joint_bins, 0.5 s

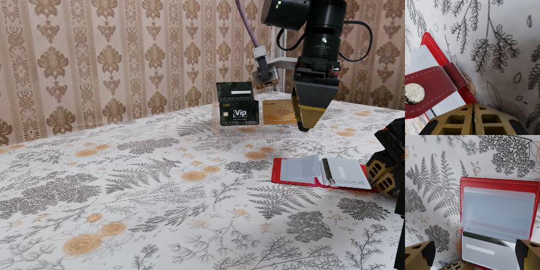R joints 49 118 95 -54 -17 18, 254 59 89, -9 34 -94, 53 -78 -34, 70. L joints -80 95 38 -15 -35 30, 142 36 13, 60 -15 -79, -76 21 -62, 0. Camera -8 536 228, 69 -65 -30, -69 -73 0

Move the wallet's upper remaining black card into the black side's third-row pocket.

147 147 144 110 158 140 255 128 127 127 128 128 128 0
